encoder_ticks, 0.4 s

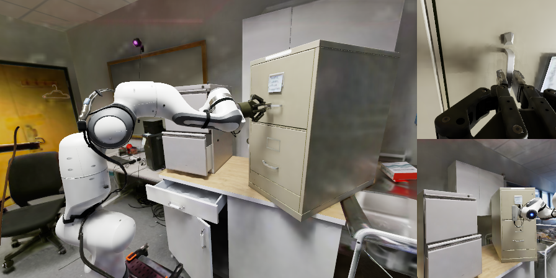R joints 17 3 -46 -93 -130 165 -140, 691 -348 536, 78 -62 8, -7 5 100, 10. Camera -168 -551 588, 81 54 -24, 54 -84 -5
2247,2081,1525,994,574,3931,461,10

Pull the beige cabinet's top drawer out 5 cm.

2263,1942,1575,861,560,3848,381,0
